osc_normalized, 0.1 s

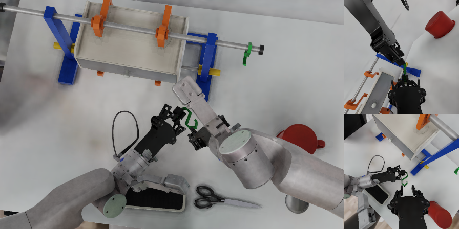R 358 -22 156, 40 29 -87, 70 -71 8, 32. L 398 33 95, 84 -54 -4, -33 -45 -83, 7. Camera 129 14 1100, 25 3 -97, 13 -99 0

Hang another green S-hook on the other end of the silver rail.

[-0.015, -0.014, 0.035, -0.005, 0.000, -0.001, 0.09, -0.008, 0.138, 0.038, -0.078, 0.045, 0.061, 1.00]
